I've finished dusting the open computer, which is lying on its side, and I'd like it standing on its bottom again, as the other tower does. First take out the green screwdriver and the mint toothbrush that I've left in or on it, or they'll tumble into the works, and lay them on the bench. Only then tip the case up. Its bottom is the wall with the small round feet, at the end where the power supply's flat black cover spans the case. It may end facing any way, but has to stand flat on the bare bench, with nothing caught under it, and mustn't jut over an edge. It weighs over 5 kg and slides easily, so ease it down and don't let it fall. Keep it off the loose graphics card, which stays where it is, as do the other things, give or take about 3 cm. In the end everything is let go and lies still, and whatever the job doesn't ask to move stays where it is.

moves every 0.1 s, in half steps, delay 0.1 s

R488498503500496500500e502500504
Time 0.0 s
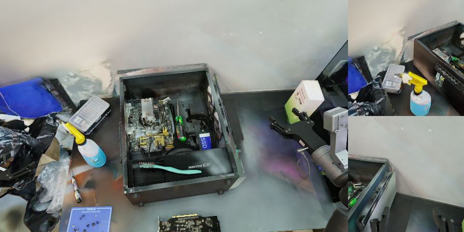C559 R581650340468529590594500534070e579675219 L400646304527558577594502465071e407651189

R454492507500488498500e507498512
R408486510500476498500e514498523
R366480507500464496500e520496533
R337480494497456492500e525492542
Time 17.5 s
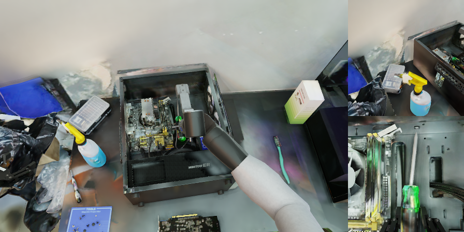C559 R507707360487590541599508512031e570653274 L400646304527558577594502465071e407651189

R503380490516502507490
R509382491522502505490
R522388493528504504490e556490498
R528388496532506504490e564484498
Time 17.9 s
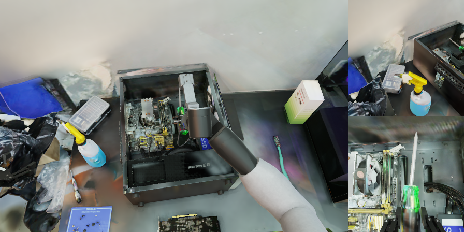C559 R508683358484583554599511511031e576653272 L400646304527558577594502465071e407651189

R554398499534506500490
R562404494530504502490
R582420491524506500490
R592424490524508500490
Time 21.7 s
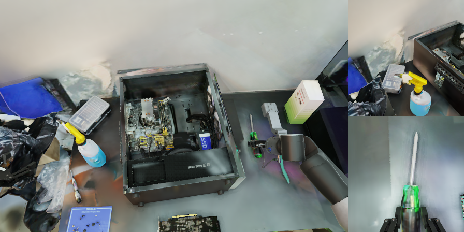C559 R581715345494591541600505503043e619645246 L400646304527558577594502465071e407651189

hold
hold
hold
hold
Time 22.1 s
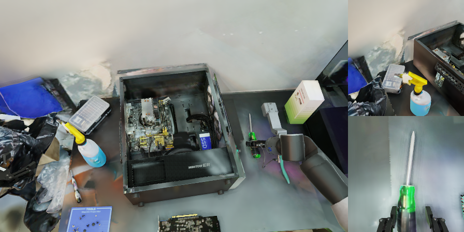C559 R581715345494591541600505503046e620644245 L400646304527558577594502465071e407651189

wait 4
R498456500506500502500
R498412502512502501500
R499390510516506507500
R493394514517508513500
R489402519517514517492
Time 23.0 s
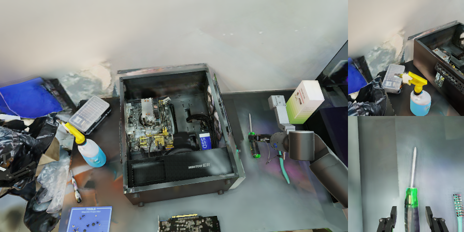C559 R580696346490586550599512500046e623641243 L400646304527558577594502465071e407651189

R483404521518518523492
R477410521516518525491e510486495
R475412524516518525495e506490500
R470414528518516525495
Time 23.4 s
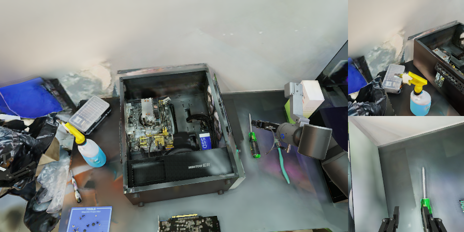C559 R574678351483577561595530488035e624639242 L400646304527558577594502465071e407651189

R464416528518516525500
R460420527516516525500
R458418527518516525500
R473448516511510515500
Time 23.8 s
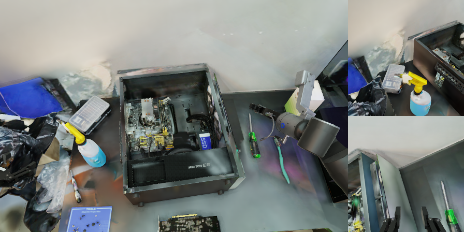C559 R567662357479565573585549481033e623641244 L400646304527558577594502465071e407651189

R488482503
hold
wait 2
R497496510500504506500e492506507
R482490535500514524500e474520526
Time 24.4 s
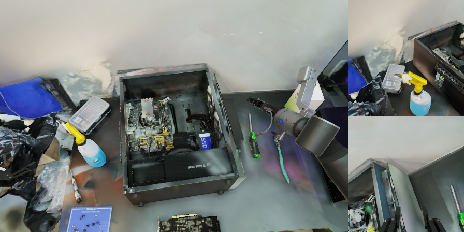C559 R566659358478563574583552481033e619644247 L400646304527558577594502465071e407651189

R460484565495524546500e445536552
R429478587490530561500e419542575
R398474593484532569500e396534593
R363470585479526572500e382520598
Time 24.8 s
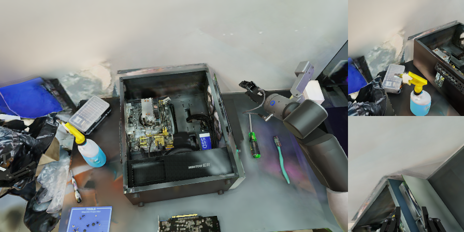C559 R553656374469558575549577460033e605649258 L400646304527558577594502465071e407651189

R340468568474520566500e376502594
R337464547471512554500e383486582
R355466525476504540500e404480562
R405474512485502523500e440482536
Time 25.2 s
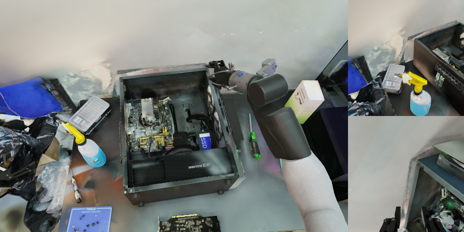C559 R523650384454557568511580441033e586649273 L400646304527558577594502465071e407651189

R460490503495500508500e475492514
R492498501
hold
hold
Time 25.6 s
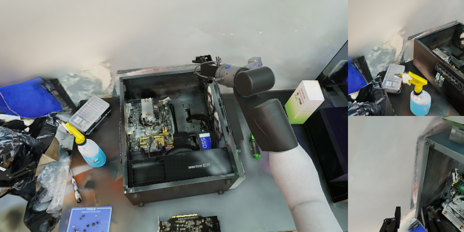C559 R518649384452557567508579439033e580648276 L400646304527558577594502466071e407652190

hold
L502500504e500502502
L505496512504502498500e502504506
L512494525510502493500e505510512
L519490539515504489500e507514516
L525486550519504485500e510518523
L530478562525502480500e510522531
